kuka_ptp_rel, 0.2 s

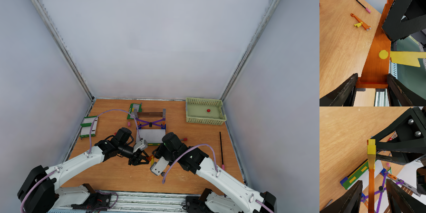R joints 49 67 60 -43 -11 -105, 189 -41 214, 26 60 -75, 29 69 66, 34. L joints -36 78 48 -23 52 9, 174 12 171, -17 -85 -50, -83 -14 53, 41. Camera -51 -64 895, 63 2 -77, 3 -100 0

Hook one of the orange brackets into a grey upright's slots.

R: PTP_REL {A1 0.09, A2 -0.07, A3 -0.13, A4 0.08, A5 0.03, A6 0.03}
R: GRIP(34.2)
L: GRIP(0.0)
